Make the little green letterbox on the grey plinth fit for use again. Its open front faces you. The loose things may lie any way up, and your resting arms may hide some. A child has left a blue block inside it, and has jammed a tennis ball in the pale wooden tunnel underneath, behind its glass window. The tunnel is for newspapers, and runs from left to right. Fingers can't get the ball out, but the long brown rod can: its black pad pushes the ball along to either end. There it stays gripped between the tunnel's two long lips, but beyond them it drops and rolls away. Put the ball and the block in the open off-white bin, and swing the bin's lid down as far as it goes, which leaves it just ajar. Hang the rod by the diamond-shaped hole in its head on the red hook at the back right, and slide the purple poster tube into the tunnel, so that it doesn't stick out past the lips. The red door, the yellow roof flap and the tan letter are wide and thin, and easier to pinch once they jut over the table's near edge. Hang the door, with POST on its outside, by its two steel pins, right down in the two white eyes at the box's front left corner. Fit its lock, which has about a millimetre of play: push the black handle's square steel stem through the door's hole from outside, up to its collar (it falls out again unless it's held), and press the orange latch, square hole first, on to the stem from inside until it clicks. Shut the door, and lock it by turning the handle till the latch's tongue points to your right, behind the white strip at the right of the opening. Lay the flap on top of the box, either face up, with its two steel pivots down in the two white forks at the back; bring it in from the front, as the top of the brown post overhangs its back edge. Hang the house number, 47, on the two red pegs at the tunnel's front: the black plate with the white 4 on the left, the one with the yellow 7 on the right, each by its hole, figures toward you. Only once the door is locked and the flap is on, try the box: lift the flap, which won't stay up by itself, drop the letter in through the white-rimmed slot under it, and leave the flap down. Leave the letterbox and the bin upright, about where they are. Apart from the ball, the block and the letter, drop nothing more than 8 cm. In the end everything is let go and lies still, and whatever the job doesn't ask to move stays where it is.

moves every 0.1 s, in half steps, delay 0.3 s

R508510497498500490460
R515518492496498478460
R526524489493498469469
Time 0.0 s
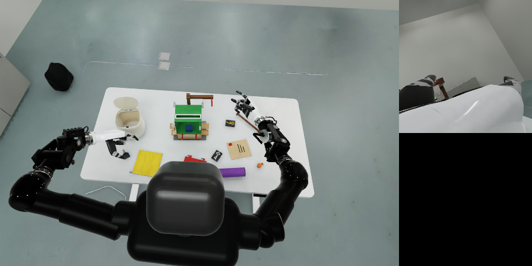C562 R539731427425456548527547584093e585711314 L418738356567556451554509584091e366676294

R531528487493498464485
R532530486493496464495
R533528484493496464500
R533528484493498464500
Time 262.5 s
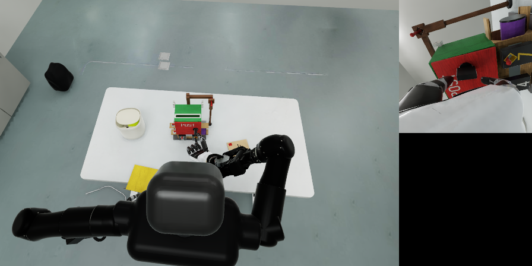C562 R492751379485499599472596497042e561675329 L423785318554501584497600500024e363695275

L500500506
L500500506
L500500506
hold
hold
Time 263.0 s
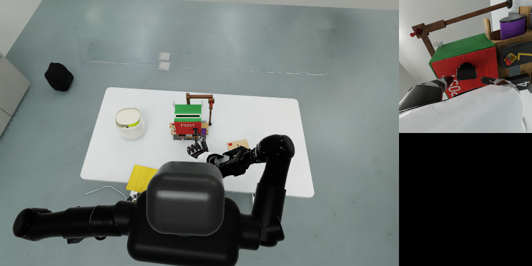C562 R492751379485499599472596497042e561675329 L423785319554501584498600500024e363695275

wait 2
L503500506500498500500
L506500511
L510498512
L509496511
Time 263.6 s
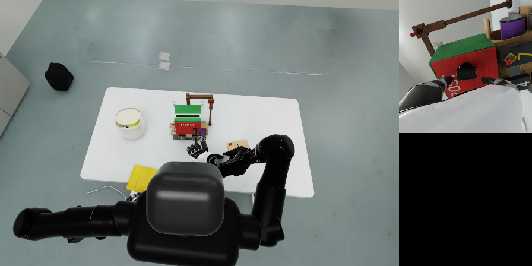C562 R492751379485499599472596497042e561675329 L423785320554501584498600500024e363695275

L508496510
L507498507
L507498507
L509498508
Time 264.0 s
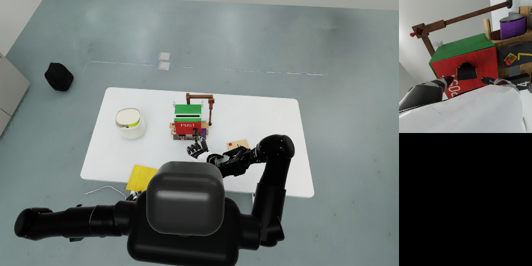C562 R492751379485499599472596497042e561675329 L424785322553501585497600500024e363696275

L509498508
L507498507
L507498507
L506498505
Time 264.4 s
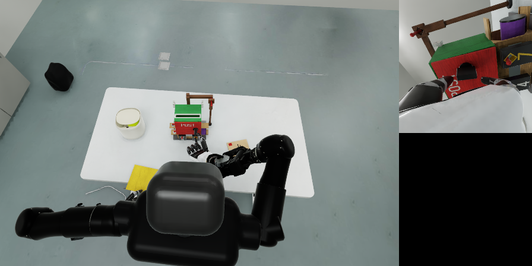C562 R492751379485499599472596497042e561675329 L425785324553501585497600500024e363697275

L507496504
L507498507
L507498507
L507498507
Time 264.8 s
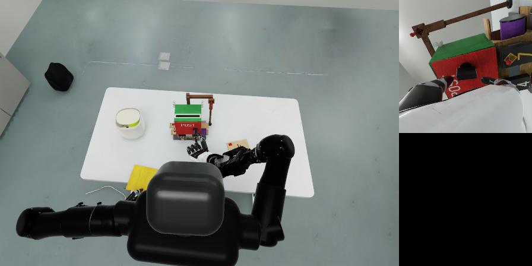C562 R492751379485499599472596497042e561675329 L426785325553501585497600500024e364697276

L507498507
L506496503500498497477
L504498501499498499477
hold
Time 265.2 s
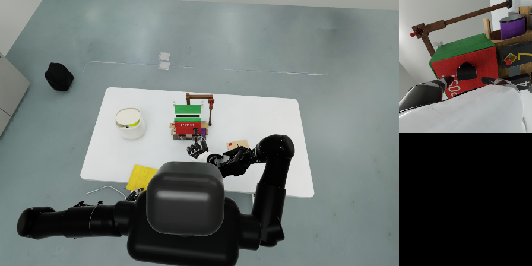C562 R492751379485499599472596497042e561675329 L427785326553501585497600500024e364698276

hold
hold
hold
hold
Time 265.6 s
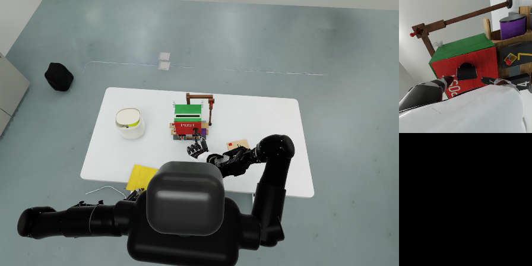C562 R492751379485499599472596497042e561675329 L427785326552502585498600500004e364698276

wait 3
R501498499504492496479
R504498496508482491479
R508498497507482490492 L500488500501502499500
R510498498505484491500 L500476500
R507496498505484491500 L500470500
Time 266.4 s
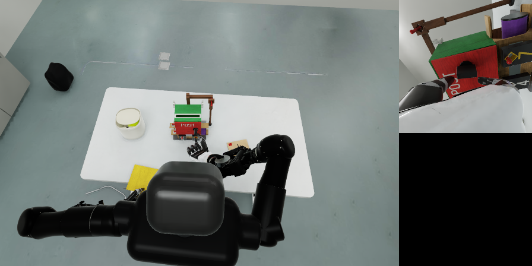C562 R491751379480497598474597498029e561674328 L427785326552501585498600500004e364698276

R508498500505486491500 L499470499
R508496500505486491500 L501474501503508503500
R508496500505484491500 L507476504504516501500
R509494502508484491500 L510476507506516500500
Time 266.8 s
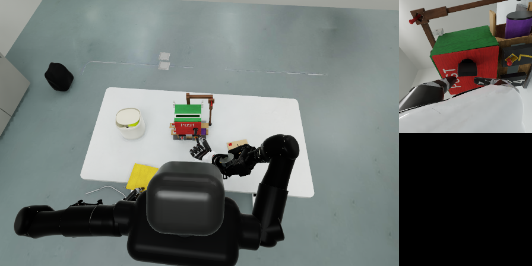C562 R492751378467495594481598499025e563671327 L428780326553500585499600500004e363695277

R509496502507488493500 L510476507507514501500
R508496500505488491500 L512478508507516501500
R508496500507484490500 L515478511507516501500
R509496502507484490500 L515476511508516500500
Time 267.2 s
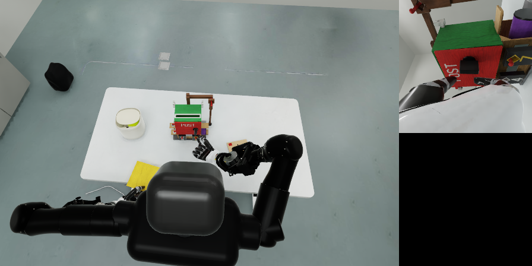C562 R493750377455493589487599501025e564668325 L430775327561498579499600503004e363690278

R509496502505488491500 L513480509508516500500
R507494501507488493500 L513482512509516502500
R508496500507484490500 L515484516510516504500
R508496500507484490500 L516482518511516502500
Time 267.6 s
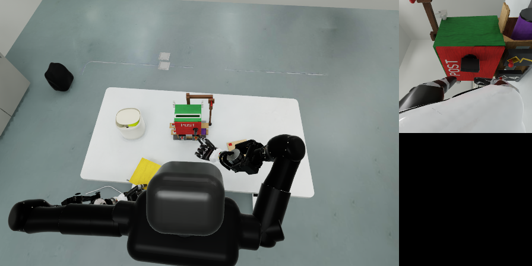C562 R494750376445493583494600504024e565665324 L434771328570495572500600507004e363688280

R509496502507488493500 L515484514509514502500
R507498501505488491500 L515488516510514504500
R508496500507486490500 L518488519512514505500
R508494500508486488500 L518488522511514502500
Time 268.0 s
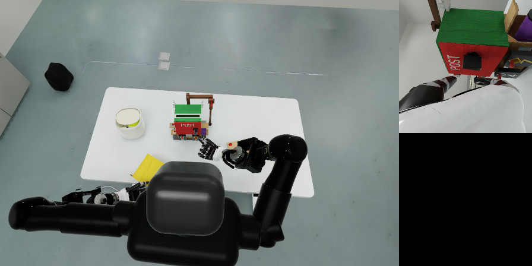C562 R495749375435494576500600508024e565663323 L438768330577491563500599514004e363688281

R507496501507488490500 L518488519511514502500
R506496500508486491500e508496494 L516490521512512505500
R507498498507486490500e510496495 L518492522512514505500
R508496500505486491500 L521490522513514504500
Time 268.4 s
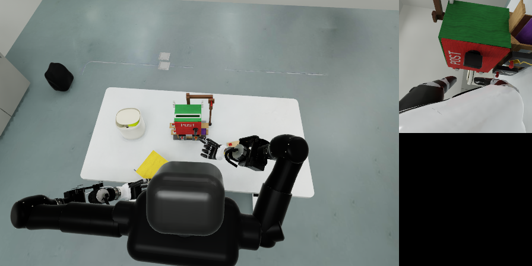C562 R496749375427496569506599513024e565661322 L442765333584489553499598521004e363689283

R507496501507486493500 L517492523512512505500
R509496502508488491500 L517492523512512505500
R507496498508486488500 L518492525513512504500
R506496500508486488500 L519492523513512504500
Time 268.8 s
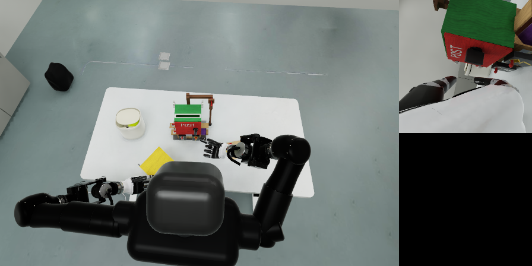C562 R497748374420498559511598519024e565659321 L445764336589489544498596528004e363692284

R506496500507488490500 L516492521512512505500
R504496498507486490500 L517492523513512507500
R504498498507484490500 L518492525513512507500
R504498498508484488500 L520492526514514505500
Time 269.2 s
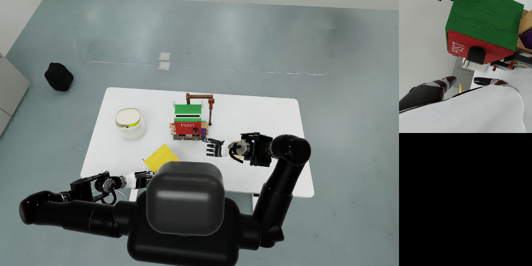C562 R498748373414501551516595525024e565657320 L449762340593489534498593536004e364695287

R504498498508488491500 L515492522512512505500
R504496498508488491500 L518492522512510505500
R506498497508486488500 L519492523514512505500
R506496497508484488500 L521492525514514505500
